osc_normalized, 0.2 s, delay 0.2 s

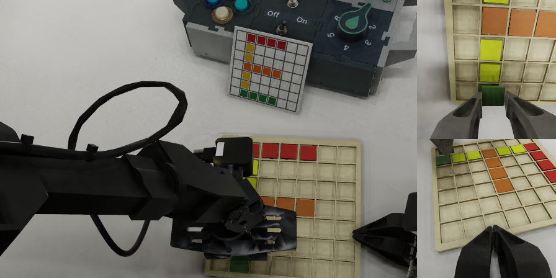R 190 -93 18, 23 81 -54, 96 -28 -1, 0. L 161 71 41, 0 -1 -100, -1 -100 1, 22. Camera 0 4 729, 42 16 -89, 7 -99 -14

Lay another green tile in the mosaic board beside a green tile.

[0.000, 0.000, 0.000, 0.000, 0.000, 0.000, 1.00, -0.014, -0.039, -0.013, 0.000, 0.008, -0.014, 0.65]
